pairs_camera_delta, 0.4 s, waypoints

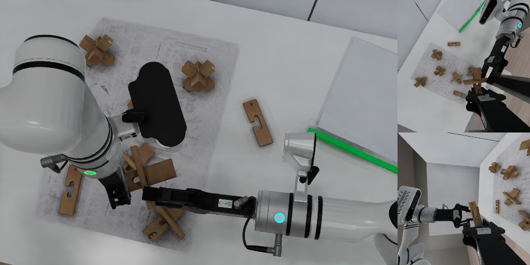R -58 91 727, -98 -10 16, 13 26 96, 46. L -110 71 729, 2 32 95, 28 91 -31, 27. Camera 949, 0 -29 -96

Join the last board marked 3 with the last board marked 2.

R: position x=+22 y=+2 z=-4 grip=+1 | L: position x=+0 y=+0 z=+0 grip=-27
